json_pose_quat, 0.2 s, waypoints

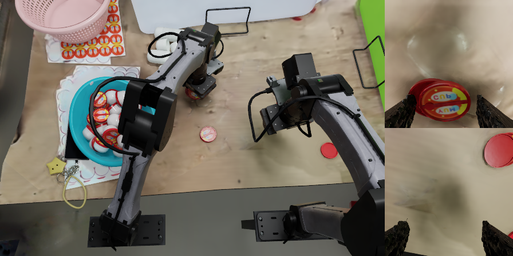R 268 -195 108, 12 3 -99, 25 -97 0, 72. L 418 24 17, -1 1 -100, -70 -72 0, 62. Camera 14 44 815, 33 0 -94, -3 -100 -1
{"right": {"position": [0.268, -0.195, 0.108], "rotation": [0.008, -0.990, -0.128, -0.061], "gripper": 0.072}, "left": {"position": [0.418, 0.024, 0.017], "rotation": [0.003, -0.927, 0.376, 0.005], "gripper": 0.062}}

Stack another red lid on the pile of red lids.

{"left": {"rotation": [0.003, -0.926, 0.377, 0.005], "gripper": 0.061}}
